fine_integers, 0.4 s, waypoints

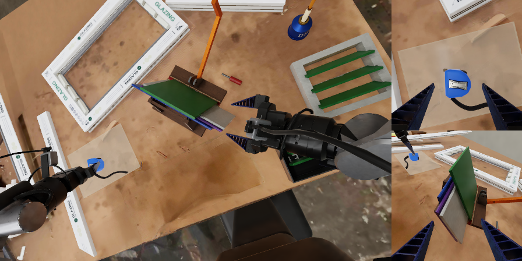R 332 -90 145, 57 71 -42, 81 -56 16, 82. L 411 455 63, 41 -7 -91, -15 -99 1, 84. Camera 258 -78 692, 16 17 -97, -39 -89 -22
33182,-8974,14515,-20412,-12037,-14195,8183,41076,45476,6318,30239,-2310,6564,8386

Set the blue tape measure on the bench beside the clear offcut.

33184,-8973,14518,-20427,-12017,-14205,8234,40837,45564,2343,30263,-2330,6542,8465
